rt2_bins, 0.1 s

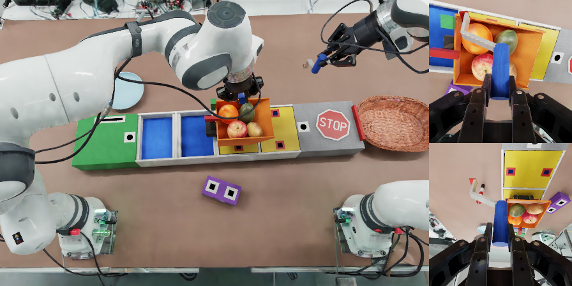R 421 -309 390, 3 56 -83, -100 -4 -6, 22. L 316 -65 337, 5 -15 -99, 22 -96 16, 22. Camera -80 9 1036, 34 2 -94, -1 -100 -2

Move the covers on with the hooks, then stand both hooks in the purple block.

0 128 128 128 128 128 128 255 124 130 128 131 128 122 254
